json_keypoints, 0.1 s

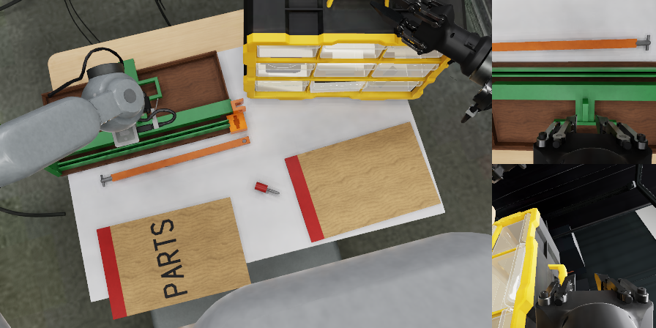R 503 -328 379, 76 65 -3, 21 -20 96, 33. L 516 140 98, 23 0 -97, -1 100 0, 30. Camera 120 1 1197, 20 -5 -98, -25 -97 0
{"right": {"points": [412.1, -406.0, 383.3, 498.0, -323.1, 354.1, 508.9, -333.5, 404.9]}, "left": {"points": [489.4, 140.1, 214.5, 516.3, 165.3, 97.7, 516.7, 115.6, 97.6]}}

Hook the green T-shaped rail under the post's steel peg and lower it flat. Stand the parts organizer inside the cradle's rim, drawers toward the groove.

{"right": {"points": [412.1, -406.1, 384.3, 498.1, -323.5, 354.4, 509.3, -334.0, 406.0]}, "left": {"points": [489.2, 140.5, 212.4, 515.9, 165.1, 95.6, 516.3, 117.0, 95.4]}}
